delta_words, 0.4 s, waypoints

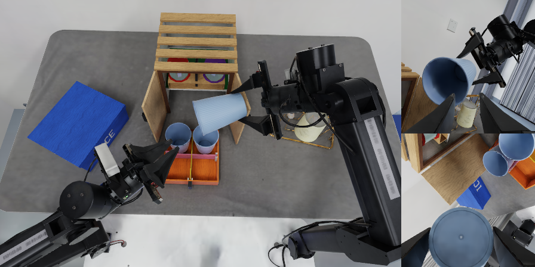R 89 503 290, -76 61 22, 29 62 -72, 61. L -59 493 184, 77 -16 61, 53 -36 -77, 25. Camera 855, 1 92 40, 100 -1 0

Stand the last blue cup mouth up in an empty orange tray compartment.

R left 27 up 2 near 3 tipnear 2 ccw 4 tipleft 5 close 26 L left 1 near 1 tipaway 0 open 1
